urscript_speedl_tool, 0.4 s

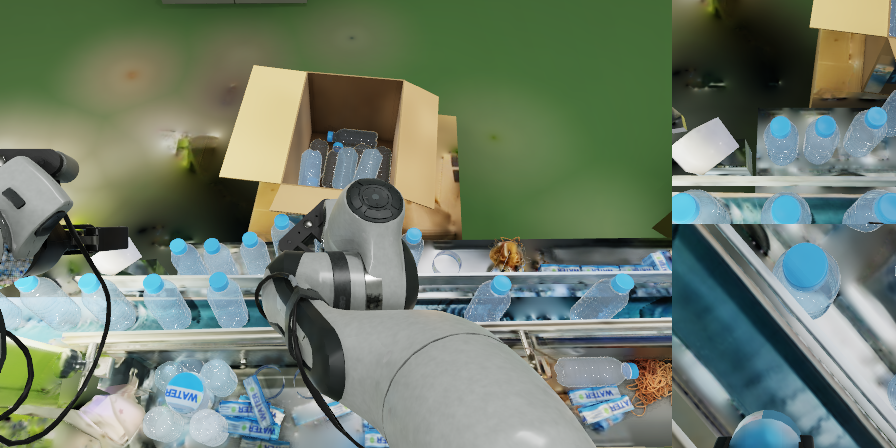R -11 817 319, -16 98 6, 64 6 76, 33. L -329 562 296, 0 87 50, 100 0 0, 89. Camera 1068, 0 87 49, 100 0 0

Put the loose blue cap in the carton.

speedl(in_tool([0.065, 0.101, 0.012, -0.01, 0.06, 0.29]), a=5) # right
rq_move(255) # right
speedl(in_tool([0.000, 0.000, 0.000, 0.00, 0.00, 0.00]), a=5) # left
rq_move(2) # left
